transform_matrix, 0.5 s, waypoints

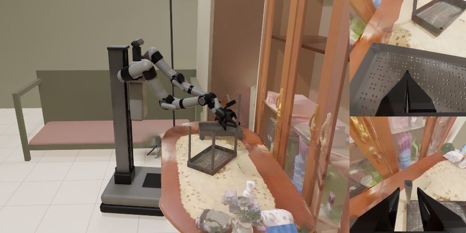R 683 -407 199, 78 -45 -44, -50 -86 0, 40. L 641 -132 59, 20 -71 -67, -96 -27 0, 0. Base. Camera 501 -2062 842, -10 93 -34, 99 10 0
right matrix: 0.380 -0.502 0.777 0.683 -0.226 -0.865 -0.448 -0.407 0.897 -0.005 -0.442 0.199; gripper: 0.040
left matrix: 0.187 -0.962 0.200 0.641 -0.646 -0.274 -0.712 -0.132 0.740 0.004 -0.673 0.059; gripper: 0.000
base: 0.000 0.000 0.000

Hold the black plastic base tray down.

right matrix: 0.361 -0.466 0.808 0.656 -0.189 -0.885 -0.426 -0.370 0.913 0.002 -0.407 0.252; gripper: 0.041
left matrix: 0.198 -0.960 0.200 0.635 -0.651 -0.281 -0.705 -0.122 0.733 0.009 -0.680 0.052
